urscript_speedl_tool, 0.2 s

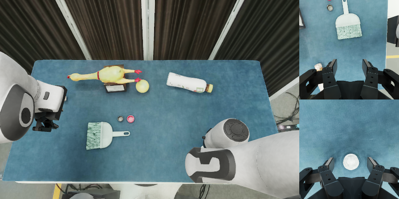R 233 865 136, -1 100 0, -27 0 -96, 66. L -313 631 204, 0 100 0, -9 0 -100, 50. Camera 887, 0 92 39, 100 0 0

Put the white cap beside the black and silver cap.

speedl(in_tool([-0.001, 0.001, 0.000, 0.01, 0.01, -0.02]), a=5) # right
rq_move(177) # right
speedl(in_tool([0.000, 0.000, 0.000, 0.00, 0.00, 0.00]), a=5) # left
rq_move(106) # left
